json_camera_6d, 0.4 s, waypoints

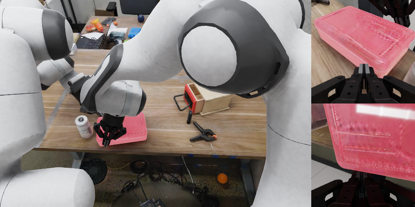R -193 150 780, -34 82 46, 93 20 32, 1. L -240 48 887, 66 75 5, -62 58 -53, 1. Camera 734, 0 -67 -74
{"right": {"position": [-0.193, 0.150, 0.780], "rotation": [-0.169, -0.533, 0.829, 0.925, 0.203, 0.320], "gripper": 0.001}, "left": {"position": [-0.240, 0.048, 0.887], "rotation": [0.423, -0.324, -0.846, -0.617, 0.581, -0.531], "gripper": 0.001}}

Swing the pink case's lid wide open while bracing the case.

{"right": {"position": [-0.191, 0.119, 0.762], "rotation": [-0.166, -0.639, 0.751, 0.922, 0.169, 0.348], "gripper": 0.000}, "left": {"position": [-0.238, 0.049, 0.886], "rotation": [0.418, -0.331, -0.846, -0.619, 0.579, -0.531], "gripper": 0.000}}
